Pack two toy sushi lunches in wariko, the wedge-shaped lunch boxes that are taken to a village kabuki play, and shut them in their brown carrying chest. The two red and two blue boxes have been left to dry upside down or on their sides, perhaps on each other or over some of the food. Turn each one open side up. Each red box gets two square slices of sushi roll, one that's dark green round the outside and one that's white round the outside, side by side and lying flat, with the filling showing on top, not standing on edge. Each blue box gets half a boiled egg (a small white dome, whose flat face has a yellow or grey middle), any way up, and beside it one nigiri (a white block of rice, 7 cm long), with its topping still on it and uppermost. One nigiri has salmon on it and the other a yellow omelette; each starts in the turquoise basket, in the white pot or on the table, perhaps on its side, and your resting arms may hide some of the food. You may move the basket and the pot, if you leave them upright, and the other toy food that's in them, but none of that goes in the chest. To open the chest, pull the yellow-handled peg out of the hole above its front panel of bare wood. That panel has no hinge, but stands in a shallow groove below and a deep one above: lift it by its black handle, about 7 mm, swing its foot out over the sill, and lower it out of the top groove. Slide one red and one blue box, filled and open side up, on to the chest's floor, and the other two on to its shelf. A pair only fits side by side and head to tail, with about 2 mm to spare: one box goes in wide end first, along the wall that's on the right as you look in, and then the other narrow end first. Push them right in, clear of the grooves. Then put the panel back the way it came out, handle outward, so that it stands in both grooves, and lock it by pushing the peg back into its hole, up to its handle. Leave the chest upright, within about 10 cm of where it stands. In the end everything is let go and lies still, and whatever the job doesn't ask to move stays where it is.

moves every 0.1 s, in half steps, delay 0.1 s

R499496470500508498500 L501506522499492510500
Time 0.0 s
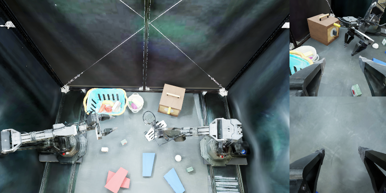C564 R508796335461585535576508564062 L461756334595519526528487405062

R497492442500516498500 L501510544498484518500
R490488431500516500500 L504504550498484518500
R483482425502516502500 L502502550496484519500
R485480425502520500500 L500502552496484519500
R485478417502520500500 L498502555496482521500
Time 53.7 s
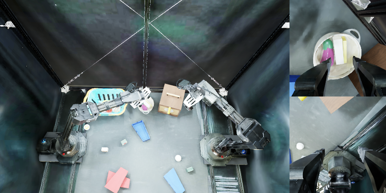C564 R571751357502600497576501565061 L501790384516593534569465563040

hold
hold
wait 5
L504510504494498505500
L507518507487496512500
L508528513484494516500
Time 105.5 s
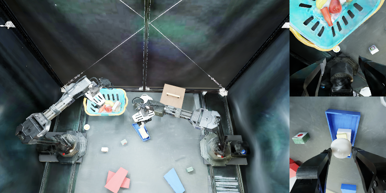C564 R496788342480596482588525540035 L430750360498600496574499433061

R478510515499508506500
R485508506
R490506501
R494504501
R496508500
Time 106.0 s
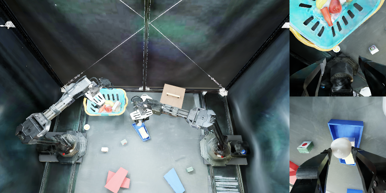C564 R492792344478596482590527535035 L430750360498600496574499433061

R500504498
R502506498
R502508498
R502510498
R500510498
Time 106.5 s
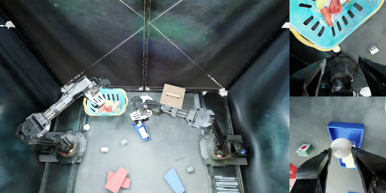C564 R492795345477596482590527534035 L430750360498600496574499433061

R502504498
hold
R502494498
R500492498
R500492498
R500492498
R500492498
R500492498
R500492498
R500492500
R500490500
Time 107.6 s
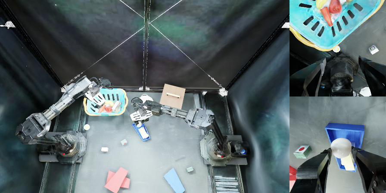C564 R492797344478596482590527534035 L430750360498600496574499433061

R498490500
R498490500
R498490500
R500500500
R500508502
R500512502
R502512502
R502516502
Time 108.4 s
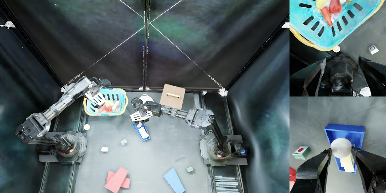C564 R492799344477596483589528535035 L430750360498600496574499433061

R502520502
R502522502498502498500
R502522502
R504520502
R502514502
